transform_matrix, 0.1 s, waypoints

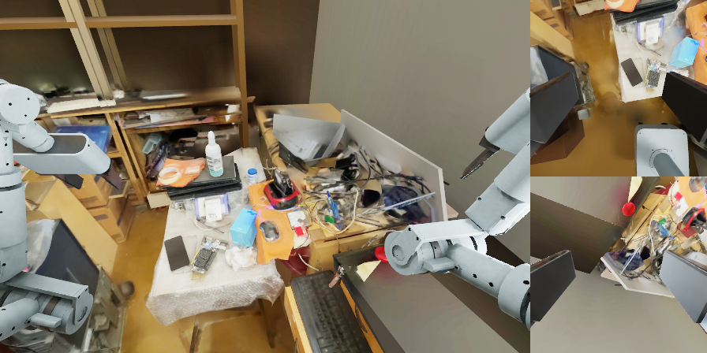R 485 -424 548, 39 -4 -92, 62 75 24, 88. L 614 417 456, 48 2 -88, 2 -100 -2, 88. Base. Camera 117 2 835, 81 0 -59, 0 -100 0
right matrix: -0.679 0.620 0.392 0.485 0.663 0.748 -0.036 -0.424 -0.315 0.236 -0.919 0.548; gripper: 0.088
left matrix: 0.878 0.017 0.478 0.614 0.006 -1.000 0.024 0.417 0.479 -0.018 -0.878 0.456; gripper: 0.088
base: 0.000 0.000 0.000

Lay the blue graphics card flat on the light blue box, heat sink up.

right matrix: -0.680 0.620 0.391 0.485 0.662 0.749 -0.036 -0.423 -0.315 0.234 -0.920 0.548
left matrix: 0.878 0.017 0.478 0.614 0.006 -1.000 0.024 0.416 0.478 -0.019 -0.878 0.456
base: 0.020 0.001 -0.009
